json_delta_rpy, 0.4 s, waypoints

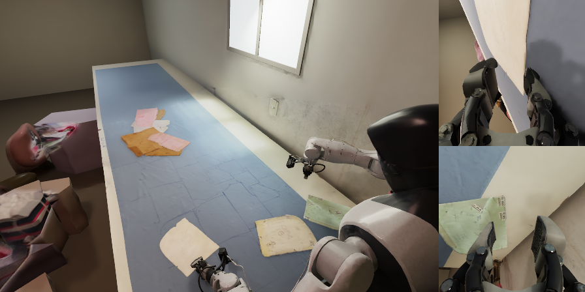R 572 -246 168, 17 -20 -96, 62 -74 26, 51. L 404 530 23, 84 29 -45, -43 -15 -89, 32. Camera -166 680 1077, 76 -35 -55, -42 -91 0

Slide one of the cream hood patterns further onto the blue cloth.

{"right": {"position": {"x": 0.0, "y": 0.1, "z": 0.0}, "rotation": {"roll": -0.1, "pitch": 0.0, "yaw": 0.0}}, "left": {"position": {"x": 21.5, "y": 7.7, "z": -0.1}, "rotation": {"roll": 0.3, "pitch": -0.4, "yaw": -1.3}, "grip": 0.28}}
